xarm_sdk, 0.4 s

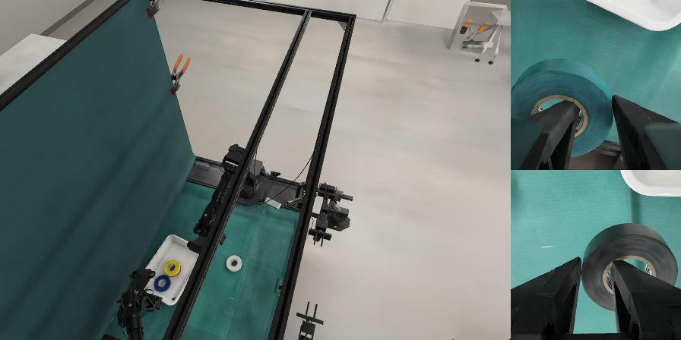R 51 -80 112, -1 1 -100, 99 -11 -1, 19. L 188 282 129, -1 0 -100, -95 -30 1, 22. Camera -314 368 1459, 17 -55 -82, -95 -30 0
right.set_servo_cartesian([51.3, -79.8, 111.8, -179.5, -0.7, 83.8])
right.set_gripper_position(252)
left.set_servo_cartesian([187.5, 282.0, 129.3, 179.5, 0.1, -72.5])
left.set_gripper_position(290)

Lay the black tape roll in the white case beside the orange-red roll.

right.set_servo_cartesian([101.5, -43.5, 114.9, -179.6, -0.3, 83.3])
right.set_gripper_position(0)
left.set_servo_cartesian([187.6, 281.9, 129.3, 179.5, 0.1, -72.6])
left.set_gripper_position(0)
